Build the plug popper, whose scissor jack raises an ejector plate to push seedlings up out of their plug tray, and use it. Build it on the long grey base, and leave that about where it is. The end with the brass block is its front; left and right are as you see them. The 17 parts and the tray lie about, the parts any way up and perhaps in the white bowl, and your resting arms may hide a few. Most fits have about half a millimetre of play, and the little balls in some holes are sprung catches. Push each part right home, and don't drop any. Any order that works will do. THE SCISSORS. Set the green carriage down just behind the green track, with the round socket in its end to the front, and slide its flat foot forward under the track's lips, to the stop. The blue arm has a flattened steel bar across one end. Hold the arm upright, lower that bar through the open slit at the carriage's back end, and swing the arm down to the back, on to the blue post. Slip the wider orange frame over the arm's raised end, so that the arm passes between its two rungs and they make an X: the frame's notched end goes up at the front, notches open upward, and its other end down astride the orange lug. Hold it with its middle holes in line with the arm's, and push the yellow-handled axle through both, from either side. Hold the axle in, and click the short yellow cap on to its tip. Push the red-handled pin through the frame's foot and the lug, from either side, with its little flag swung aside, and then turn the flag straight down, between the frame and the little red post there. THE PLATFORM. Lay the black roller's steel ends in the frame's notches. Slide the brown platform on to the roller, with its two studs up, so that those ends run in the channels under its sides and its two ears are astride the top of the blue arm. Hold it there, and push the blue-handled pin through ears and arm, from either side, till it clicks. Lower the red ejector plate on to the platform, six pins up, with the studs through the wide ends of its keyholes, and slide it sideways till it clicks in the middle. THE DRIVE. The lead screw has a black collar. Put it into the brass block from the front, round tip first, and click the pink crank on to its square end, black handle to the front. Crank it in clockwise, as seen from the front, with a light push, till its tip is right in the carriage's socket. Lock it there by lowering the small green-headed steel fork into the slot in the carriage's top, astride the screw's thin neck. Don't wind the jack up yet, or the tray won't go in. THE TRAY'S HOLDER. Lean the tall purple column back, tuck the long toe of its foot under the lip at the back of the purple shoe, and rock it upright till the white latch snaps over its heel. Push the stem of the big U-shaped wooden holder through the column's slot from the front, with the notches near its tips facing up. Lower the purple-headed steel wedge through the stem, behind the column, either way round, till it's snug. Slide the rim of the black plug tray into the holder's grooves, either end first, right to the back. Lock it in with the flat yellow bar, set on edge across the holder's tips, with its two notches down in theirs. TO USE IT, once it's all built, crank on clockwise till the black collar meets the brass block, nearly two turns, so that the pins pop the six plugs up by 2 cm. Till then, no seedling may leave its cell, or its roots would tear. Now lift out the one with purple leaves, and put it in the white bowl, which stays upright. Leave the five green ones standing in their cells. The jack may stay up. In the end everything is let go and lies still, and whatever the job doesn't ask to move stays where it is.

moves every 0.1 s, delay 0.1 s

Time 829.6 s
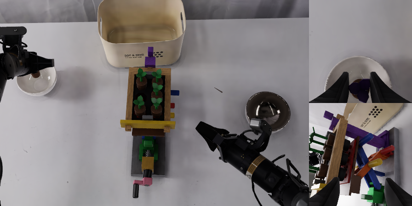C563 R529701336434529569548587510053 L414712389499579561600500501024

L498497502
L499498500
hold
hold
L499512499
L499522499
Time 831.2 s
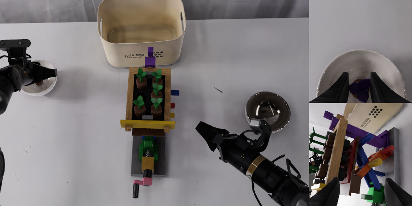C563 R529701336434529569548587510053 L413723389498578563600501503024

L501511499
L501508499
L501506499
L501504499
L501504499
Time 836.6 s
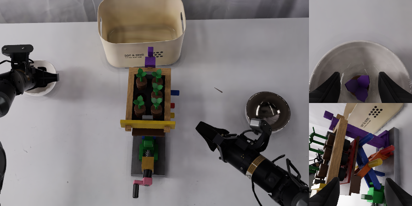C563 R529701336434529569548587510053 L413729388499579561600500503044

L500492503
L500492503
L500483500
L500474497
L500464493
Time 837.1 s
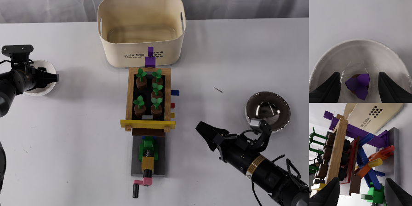C563 R529701336434529569548587510053 L413728388499580561600500502044

L499459490
L498455485
L498452480
L497450477
L496449476
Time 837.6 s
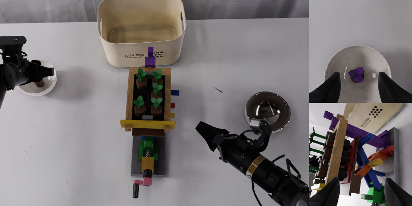C563 R529701336434529569548587510053 L414711383499579562600500502044

L496465484
L496481491
L497493497
L497496499
L497495499
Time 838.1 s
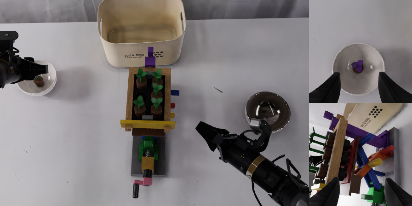C563 R529701336434529569548587510053 L414702378499579562600500502044

L497495500
L497495500
L497495500
L497495500
L497495500
L497495500
L498495500
L499496500
L500497500
L500497500
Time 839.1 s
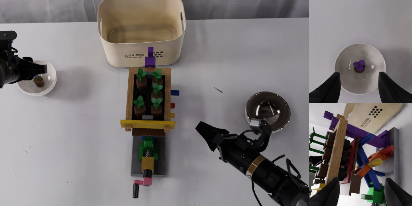C563 R529701336434529569548587510053 L413701378498579562600500502044

L500497500
L500498500
L500498500
hold
hold
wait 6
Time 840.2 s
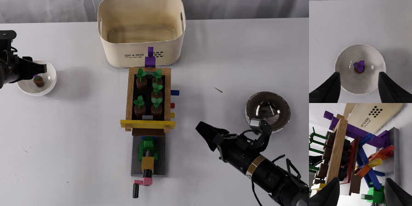C563 R529701336434529569548587510053 L413701378498578562600500502044

hold
hold
hold
hold
hold
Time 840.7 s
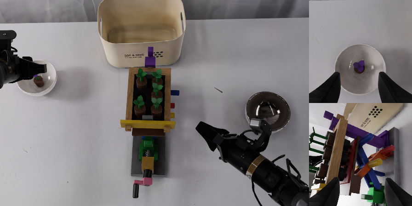C563 R529701336434529569548587510053 L413701378498578562600500502044

hold
hold
hold
hold
hold
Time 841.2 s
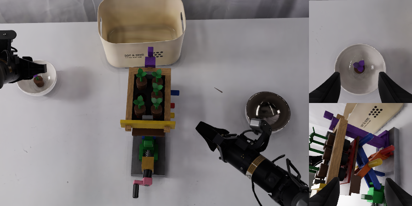C563 R529701336434529569548587510053 L413701378498578562600500502044

done
